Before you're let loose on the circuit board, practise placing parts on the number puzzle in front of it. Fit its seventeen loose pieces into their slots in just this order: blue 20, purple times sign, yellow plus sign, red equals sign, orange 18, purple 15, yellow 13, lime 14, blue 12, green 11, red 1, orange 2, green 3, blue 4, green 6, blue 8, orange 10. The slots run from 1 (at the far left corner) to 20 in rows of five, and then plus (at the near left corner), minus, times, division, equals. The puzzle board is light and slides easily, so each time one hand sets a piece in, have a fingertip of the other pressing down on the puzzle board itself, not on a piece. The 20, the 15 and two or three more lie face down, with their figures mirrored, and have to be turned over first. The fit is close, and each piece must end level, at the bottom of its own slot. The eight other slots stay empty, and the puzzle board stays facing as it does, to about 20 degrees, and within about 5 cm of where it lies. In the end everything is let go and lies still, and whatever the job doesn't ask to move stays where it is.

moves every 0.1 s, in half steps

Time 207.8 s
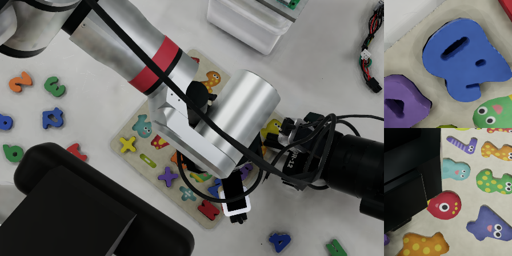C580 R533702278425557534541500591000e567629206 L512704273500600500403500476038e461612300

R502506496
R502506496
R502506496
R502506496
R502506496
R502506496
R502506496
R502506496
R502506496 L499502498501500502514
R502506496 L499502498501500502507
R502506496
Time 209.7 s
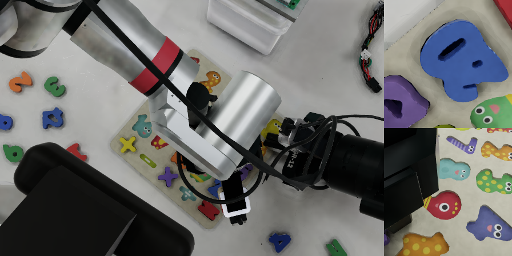C580 R533702278425557534541500591000e567629206 L512703273500600500403500477045e461611301

R502506496 L482454504493516497508
R502506496 L462438507491530496508
R502506496 L453432511491534496505
R502506496 L454432510488534496500
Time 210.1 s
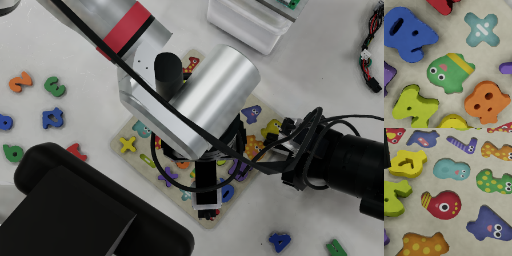C580 R533702278425557534541500591000e567629206 L504692275502600494400501498052e454604309

R502506496 L473458505492520498500
R502506496 L495484503
R502506496 L502496496
R502506496 L502496496
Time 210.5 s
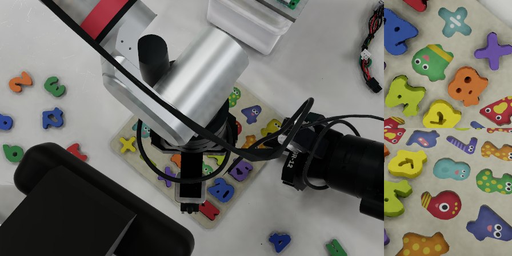C580 R533702278425557534541500591000e567629206 L502688276502600492400502504053e450601312

R502506496 L501496497
R502506496 L501498497
R502506496 L501498497
R502506496
R502506496 L494502501e489504502
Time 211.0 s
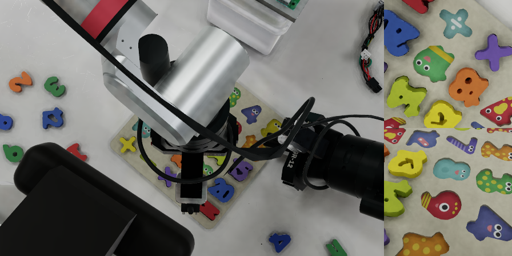C580 R533702278425557534541500591000e567629206 L502688275502600491400502504053e448601312

R502506496 L470510509498506497500e459514509
R502506496 L438518522497512495500e418524516
R502506496 L407526532497516495500e380528516
R502506496 L381526537499520494500e356526508
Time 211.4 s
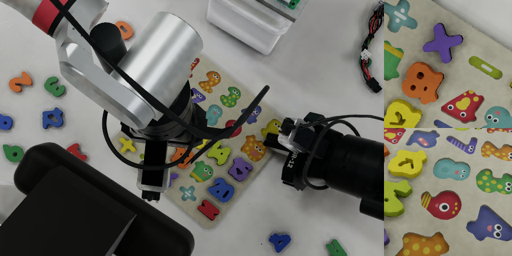C580 R533702278425557534541500591000e567629206 L489691280505599489401506515053e432605314

R502506496 L358522537504522495500e339514495
R502506496 L344514534508524497500e336496483
R502506496 L340506527511528503500e347478471
R502506496 L348494522513530506500e367464465
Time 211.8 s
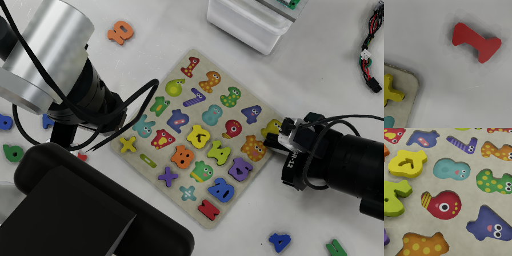C580 R533702278425557534541500591000e567629206 L458693286504600494407506536053e402604311

R502506496 L370486515511528507500e394456467
R502506496 L399484509510522508500e426458473
R502506496 L439490505508514505500e459472483
R502506496 L477496500504506502500e483490492
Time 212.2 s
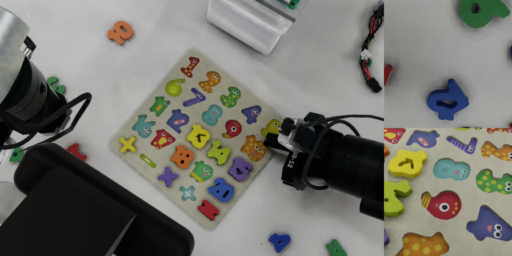C580 R533702278425557534541500591000e567629206 L441690288499600499412500548053e388597306

R502506496 L496498500
R502506496
R502506496
R502506496
R502506496
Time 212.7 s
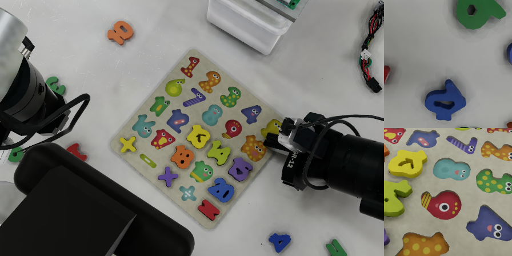C580 R533702278425557534541500591000e567629206 L441690288499600500413499549053e387597306

R502506496
R502506496
R502506496
R502506496 L502518503e499516494
R502506496 L505558504e495552477
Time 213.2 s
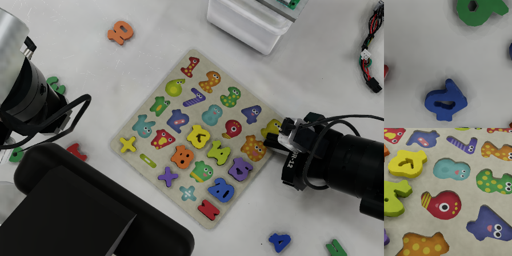C580 R533702278425557534541500591000e567629206 L442693289499600500413499549053e387599305

R502506496 L500590500e493580459
R502506496 L494578490e491566459
R502506496 L494536490e493528478
R502506496 L498508497
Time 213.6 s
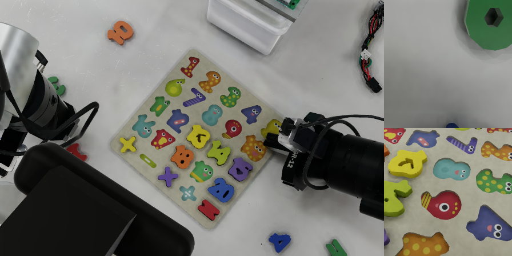C580 R533702278425557534541500591000e567629206 L441705288499600500413499549053e386610299

R502506496
R502506496
R502506496
R502506496
R502506496
R502506496
R502506496
R502506496 L500500500500500500474
R502506496 L500500500500500500474
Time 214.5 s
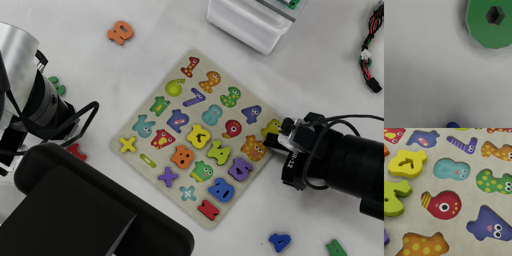C580 R533702278425557534541500591000e567629206 L441705288499600500413499549040e386610299

R502506496 L500500500500500500485
R504506495 L500500500500500500490
R502506496 L500500500500500500490
R502506496 L500500500500500500490
R502506496
R502506496
R502506496
R502506496
R504506495 L500488500
R502506496 L500476500
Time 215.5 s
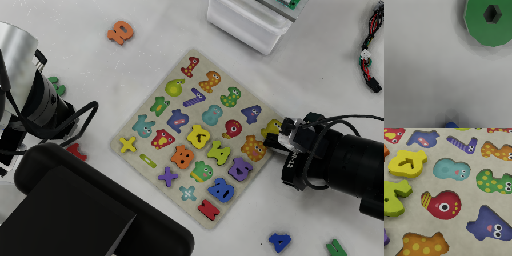C580 R533702278425557534541500591000e567629206 L441703288499600500413499549038e386609300

R502506496 L526446500497484495490
R502506496 L556422498495468492490
R502506496 L569412501496466490490
R502506496 L569412497496466490490
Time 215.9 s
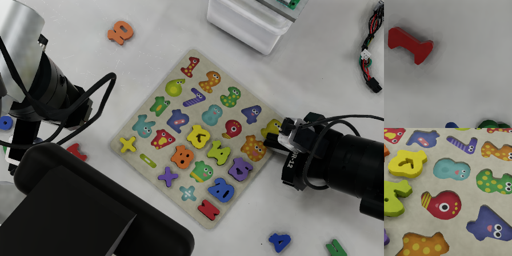C580 R533702278425557534541500591000e567629206 L451688288504600499404504529038e388606302

R502506496 L543446497497482492490
R502506496 L515482498e510488512
R502506496 L497500495e505490508
R502506496 L497500495
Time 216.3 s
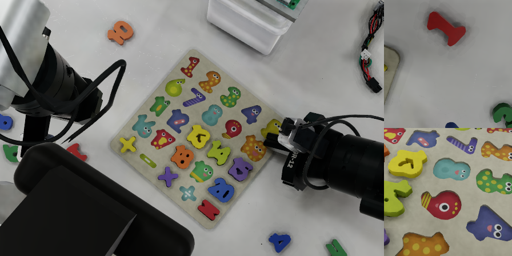C580 R533702278425557534541500591000e567629206 L455684289507600499403507524038e390605305

R502506496 L499500494
R502506496 L499500494
R502506496 L500500496
R502506496
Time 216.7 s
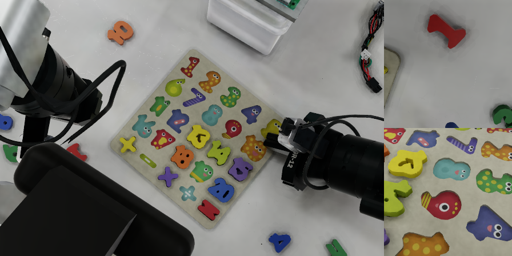C580 R533702278425557534541500591000e567629206 L455684288507600498403507524038e390605305

R502506496 L506504499498496501490e507504503
R502506496 L524512497497488499490e523514507
R504506495 L550524497495478496490e543524513
R502506496 L575534495493472493490e564530519
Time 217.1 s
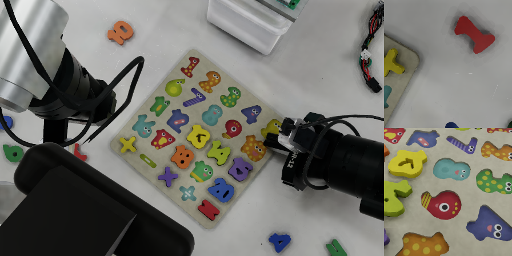C580 R533702278425557534541500591000e567629206 L462687287509600496401509512038e397608307

R502506496 L591540495494468494490e585530522
R502506496 L598540495495466496490e600526524
R502506496 L601538496498468497490e610516521
R502506496 L597534500502472499490e612506517
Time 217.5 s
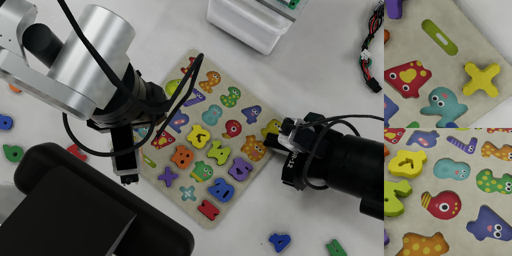C580 R533702278425557534541500591000e567629206 L481696286512599496402512486038e416612311

R502506496 L589528503504476500490e608498510
R502506496 L576520509508480497490e593490505
R502506496 L556514510509484499490e572488502
R502506496 L534508509506492499490e545492500
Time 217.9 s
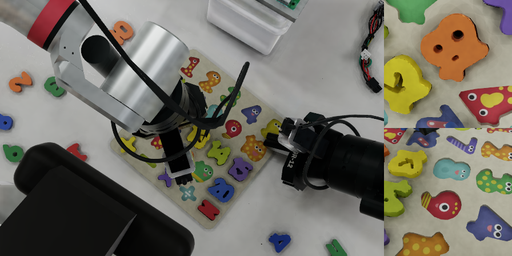C580 R533702278425557534541500591000e567629206 L494700287513599501405513472038e432611312

R502506496 L517502504e519496500
R502506496 L503500505
R502506496
R502506496
R502506496
R502506496
R502506496
R502506496
R502506496
R502506496 L500504500
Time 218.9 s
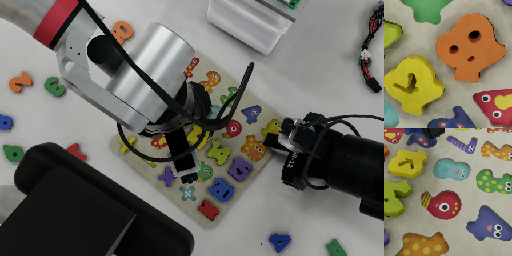C580 R533702278425557534541500591000e567629206 L495700288514599502405514472038e434611312

R502506496 L500506500
R502506496 L499506498
R502506496 L499506498
R504506495 L499508498
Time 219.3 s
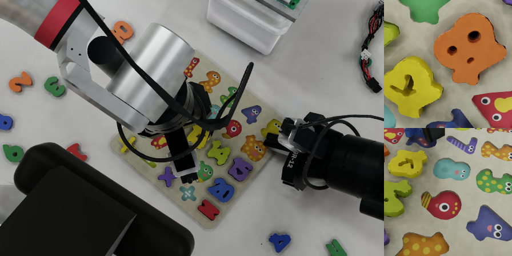C580 R533702278425557534541500591000e567629206 L495701288514599502405514471038e434611312

R502506496 L500506500
R502506496 L500506500
R502506496 L501506502
R502506496 L500506500
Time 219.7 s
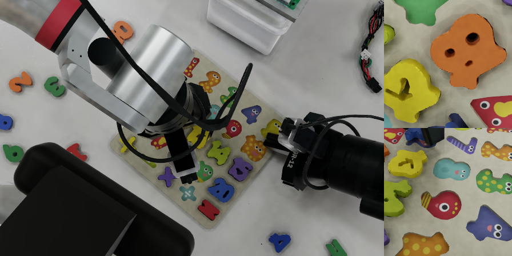C580 R533702278425557534541500591000e567629206 L495702288513599502405513471038e434612311

R502506496 L501506502
R502506496 L501508502
R502506496 L498504501
R502506496 L496502498
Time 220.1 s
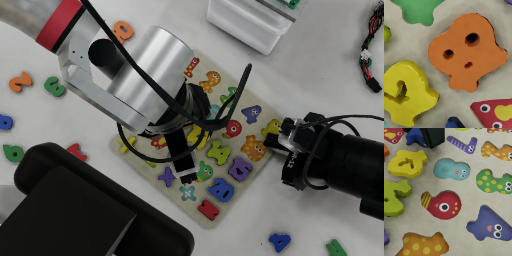C580 R533702278425557534541500591000e567629206 L495703288514599502405513472038e434612311

R504506495 L496500498
R502506496 L496500500
R502506496 L497502502500500504490
R502506496 L498502501500500507490
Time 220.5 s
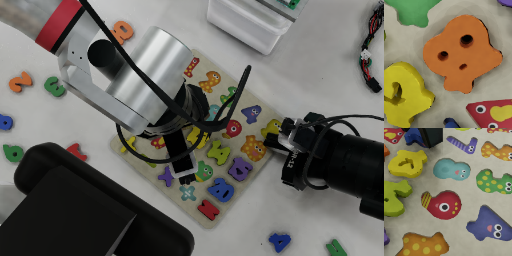C580 R533702278425557534541500591000e567629206 L494703288512599502405512472038e434612311

R504506495 L498502501500500507490
R504506495 L498502501500500507490
R502506496 L500502500498500508490
R502506496 L500502500498500508490
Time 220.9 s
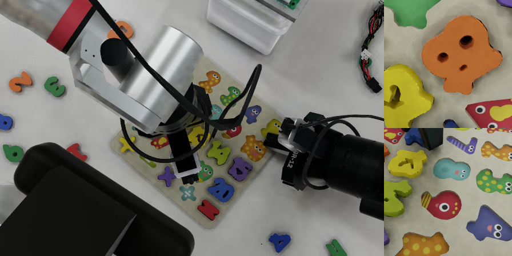C580 R533702278425557534541500591000e567629206 L495703287507600501404507472038e437612311

R504506495 L501502502498498508490
R504506495 L501500502499498510490
R504506495 L501500502501500509490
R502506496 L501500502500500507490
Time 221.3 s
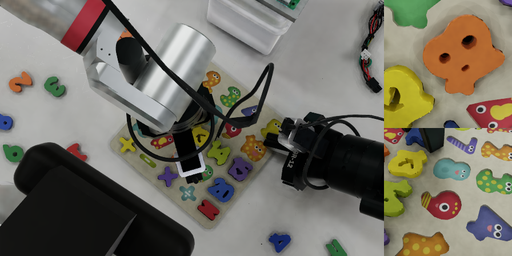C580 R533702278425557534541500591000e567629206 L495704288501600500404501472038e441612310

R502506496
R504506495 L500502500
R504506495
R504506495 L500502500
R502506496
R502506496
R504506495
R504506495
R504506495
R502506496
R502506496
R504506495
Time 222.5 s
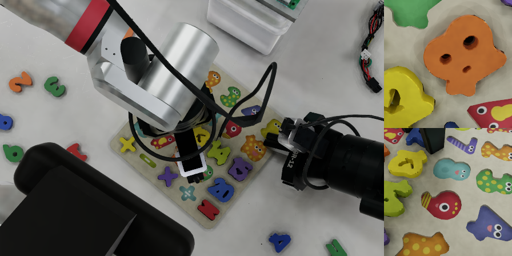C580 R533702278425557534541500591000e567629206 L495704288500600500404500471038e441612310

R504506495 L500500500500500500514
R504506495 L500500500500500500506
R502506496
R502506496
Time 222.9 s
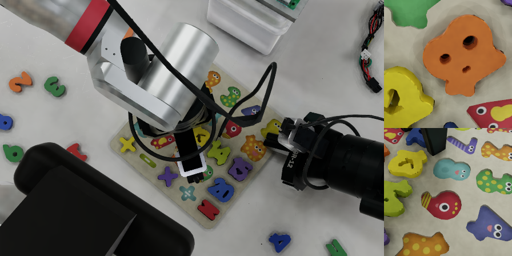C580 R533702278425557534541500591000e567629206 L495704288500600500404500471044e441612310

R504506495
R504506495
R504506495
R502506496
R502506496
R504506495
R504506495
R501490497 L500488500
R500476500 L500476500
R507454481487498494540 L497454499496494500500
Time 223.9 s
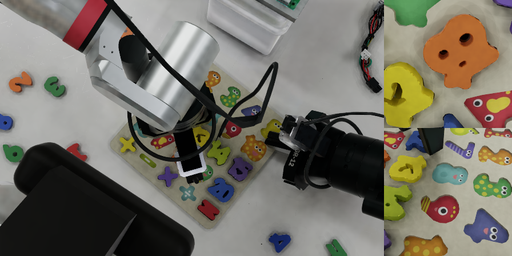C580 R534699277426559533542503591005e570626204 L494701287499600499404499471044e441611311

R518442461474496488540 L492438495489488502500
R526434455472494485529 L491432496489486502500
R523434455470494483509 L491432496490486504500
R514462473484494489500 L494460499494492501500e497466514
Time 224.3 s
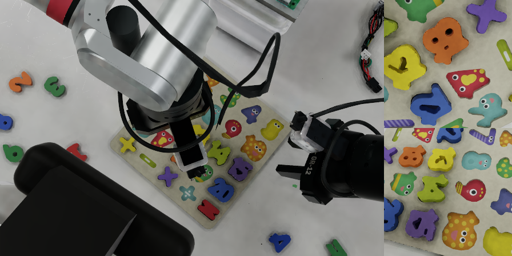C580 R538687269432571518541517590038e579614201 L493688286498600492407495463044e438605314

R503488493 L501486502e503478508
R497502495
hold
hold
hold
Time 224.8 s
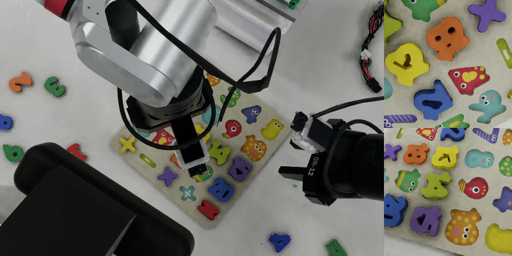C580 R539686269432571517540517590038e580613201 L493687286498600492407495463044e438602315

hold
R500500496e500500500
R501504487493500497500e502498496
R506510475489502493500e504496491
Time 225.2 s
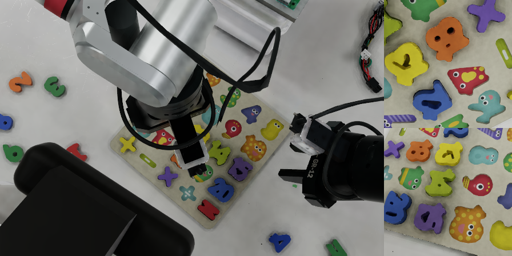C580 R539687267433573515540519590038e581612200 L492687286498600492407495463044e438602315

R508514464485502488500e505494485
R512518452482504486500e507490481
R516520447479506482500e508488479
R522520441476506477500e508488476
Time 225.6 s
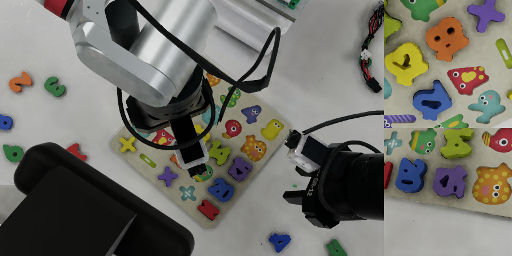C580 R542691257443582506546526585038e582610196 L492687286498600492407495463044e438602315

R524518437477508474500e507486474
R527514438480510472500e508482471
R531512440482512471500e508480471
R532510442484514470500e508480471
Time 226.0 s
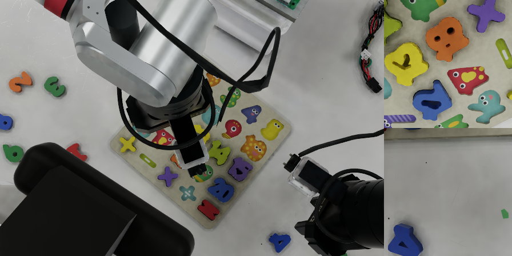C580 R548694245462592497559527576038e584607191 L492687286498600492407495463044e438602315

R534504448488514470500e506480472
R532500454491514470500e506480472
R529496460495516470500e506478475
R526492467499516472500e506478475
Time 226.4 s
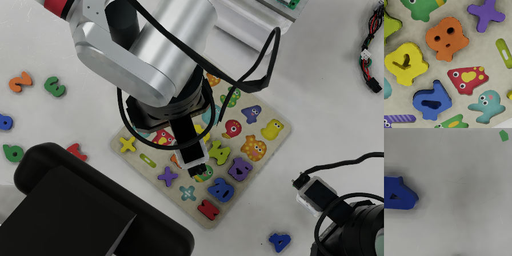C580 R555693237483598496573516567038e585603186 L492687286498600492407495463044e438602315

R523490473500516477500e503480479
R522488479502514480500e503482482
R515488483504512483500e503484482
R513490487506510487500e502486485
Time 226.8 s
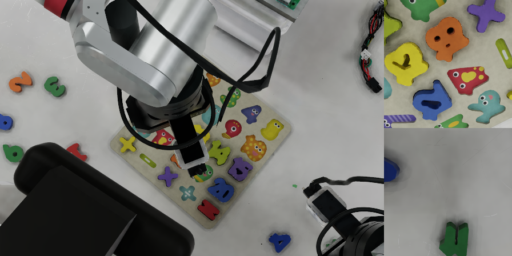C580 R559691233497600499581503559038e585599182 L492687286498600492407495463044e438602315

R509492492504506491500e501490490
R504496495501504494500e501494494
Re501498497
hold
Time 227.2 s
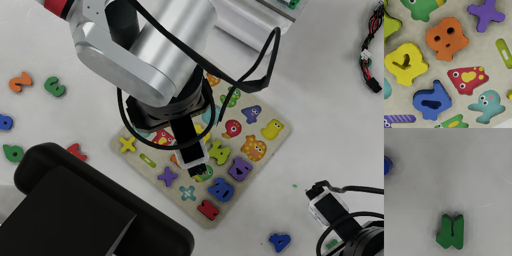C580 R560690232500600500582500557038e585599181 L492687286498600492407495463044e438602315

hold
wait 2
R502528503e492524498
R505584504e474574493
R502600496e465586489
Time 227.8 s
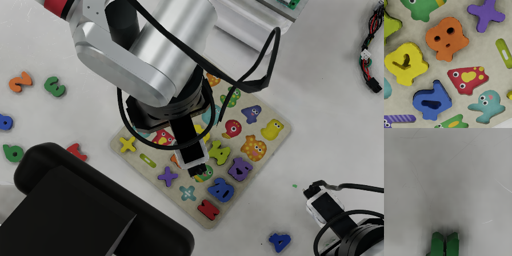C580 R561700233501600500582499558038e583606181 L492687286498600492407495463044e438602315

R496556490e479546492
R499514498
R500500504
hold
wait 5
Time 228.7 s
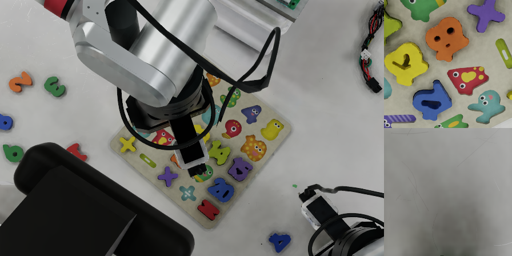C580 R560705232500600500582500557038e581611180 L492687286498600492407495463044e438602315

R500500500500502500474
R500500500500502500474
R500500500500500500485
R502500499498500501489
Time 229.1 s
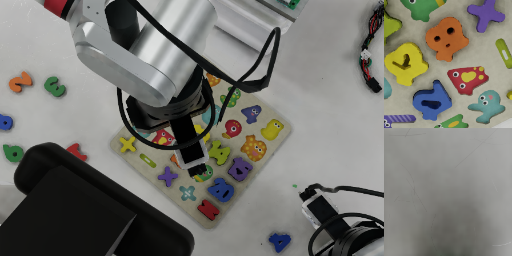C580 R560705232500600500582500557024e581611180 L492687286498600492407495463044e438602315

R502500499498500501489
R500500500500500500489
hold
hold
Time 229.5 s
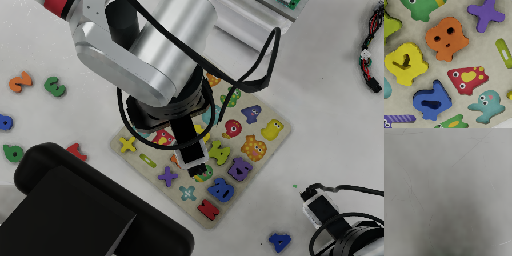C580 R561705232500600500583500557024e581611180 L492687286498600492407495463044e438602315

hold
hold
R499488498
R499476498
R503456501
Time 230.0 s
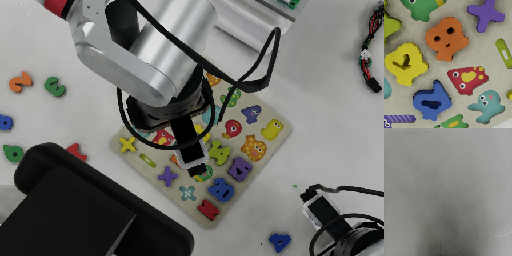C580 R560701231500600499582501557024e582608179 L492687286498600492407495463044e438602315

R502440503
R503432505
R502432503
R504460502
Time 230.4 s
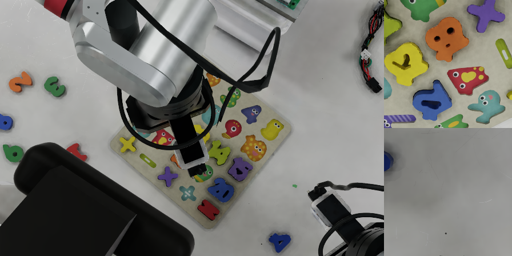C580 R560689232500600499582501557024e584601178 L492687286498600492407495463044e438602315

R504486502
hold
hold
L497502495498496501500e497502499
L491504482490488504500e492510498
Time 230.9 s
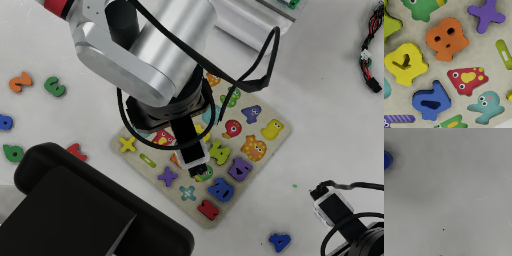C580 R560688232500600500582500557024e585600178 L492688285497600490408494461044e437603315

L483506461478476507500e481520496
L479506447468462509500e471528495
L476502435461452513500e463534490
L477494425452444518500e457540487
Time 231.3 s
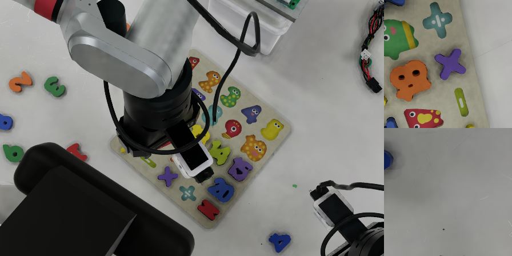C580 R560688232500600500582500557024e585600178 L487688273496594465424474440044e431608313

L479486418444436521500e449542483
L486474421440428526500e440544479
L492464432438424529500e434544473
L504454446435422532500e430540468
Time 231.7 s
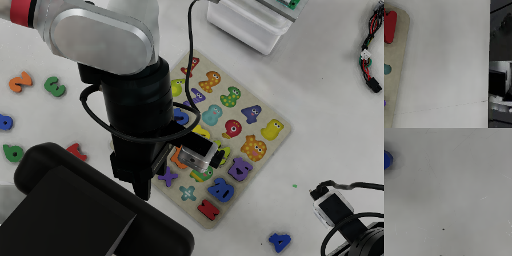C580 R560688232500600500582500557024e585600178 L486681258509570429469434432044e419616309

L508446464431422534500e428536465
L513442487430424535500e428532460
L516444511428424536500e427526459
L516448533430426535500e427518456
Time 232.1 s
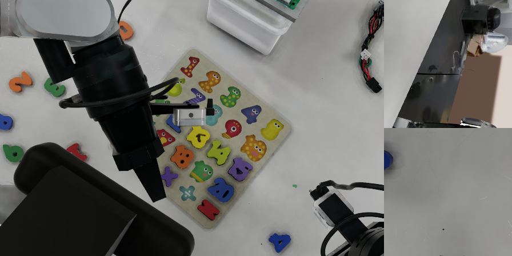C580 R560688232500600500582500557024e585600178 L489668256540533415519406472044e405622301

L509454551433432533500e430512456
L501460566436438530500e435508456
L495470574442442527500e441502459
L491478576447448521500e448498462
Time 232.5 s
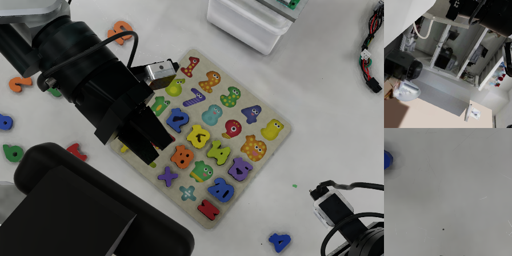C580 R560688232500600500582500557024e585600178 L490659269571509430539413529044e393623293

L485486571456456516500e456496468
L483490563465466512500e464496473
L483496548473474510500e475496478
L489498528484484505500e484496486
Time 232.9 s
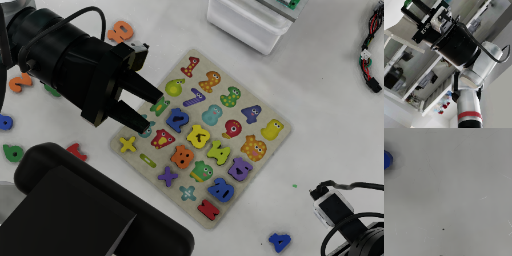C580 R560688232500600500582500557024e585600178 L487657280584500446536426556044e386623288

L495502510495494503500e492498495
L499500506
hold
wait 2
R494502499499500503490e500502500
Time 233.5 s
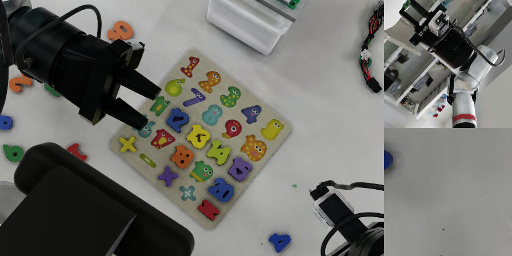C580 R560688232500600500582501557024e585600178 L487657281585500448536427558044e386623288

R485504498498498508490e498504501
R471508495497496514490e498508501
R454512494497496521490e497514502
R438512492494494528490e495518503
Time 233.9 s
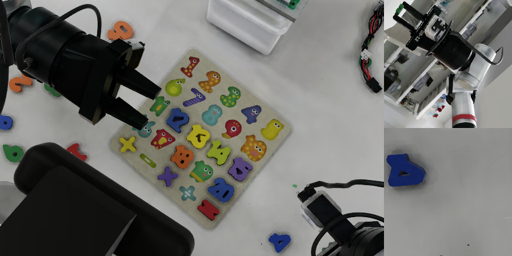C580 R553689231488599497580512559024e584602179 L487657281585500448536427558044e386623288

R427510489493492535490e493520504
R416506494497492540490e493522504
R409500498499494543490e492524505
R402492502499494548490e492528505
